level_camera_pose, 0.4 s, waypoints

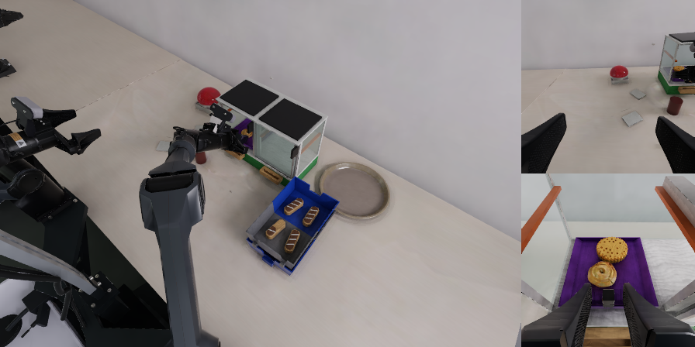R -64 621 647, 55 52 65, 77 0 -64, 33. L -463 501 567, 56 25 79, 79 9 -60, 100. Camera 698, 0 78 63, 100 0 0
R484655412555552565577500436033 L384625392556525579579509440100

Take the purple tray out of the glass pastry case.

R484655412555552566577500436000
